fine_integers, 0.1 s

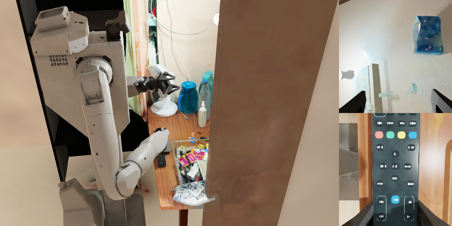R 296 -44 27, 1 37 -93, 100 -1 1, 42. L 395 65 419, 77 -56 30, 41 8 -91, 67. Camera 144 -1528 1330, 11 82 -56, 99 -13 0
29608,-4400,2680,-20241,-20098,-3944,4172,39546,6481,41936,-4446,13799,-15985,6739

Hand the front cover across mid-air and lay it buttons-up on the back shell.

29459,-4198,2505,-20217,-20027,-3921,0,39525,6478,41912,-4432,13809,-15980,6684
